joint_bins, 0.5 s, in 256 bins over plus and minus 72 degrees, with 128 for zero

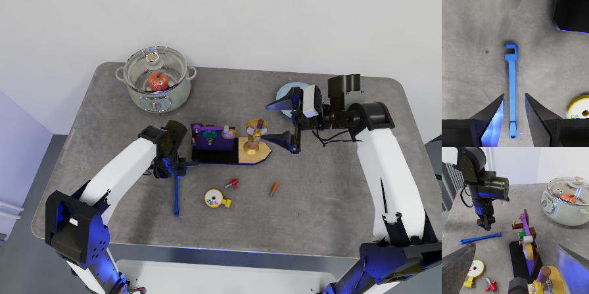R joints 10 107 114 -60 -59 -51, 405 -83 313, 13 90 -42, 99 -15 -2, 87. L joints -20 108 85 -65 0 -27, 336 179 74, 0 -1 -100, 13 -99 1, 22. Camera 67 23 820, 46 1 -89, 5 -100 1

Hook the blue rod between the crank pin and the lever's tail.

128 128 128 128 128 128 255 128 129 123 134 128 128 63
